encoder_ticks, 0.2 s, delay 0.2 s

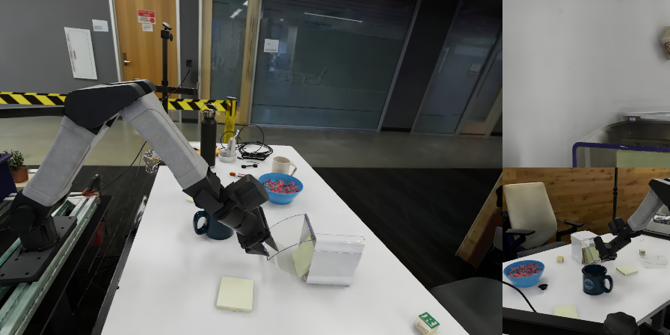R joints -7 124 71 6 -22 -88, 530 -43 54, 67 29 -68, 73 -12 67, 26. Camera 344 -512 505, 21 89 -41, 98 -18 10
1966,3463,2858,2113,1796,1044,26

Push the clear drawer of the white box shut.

1965,3463,2863,2105,1795,1040,25
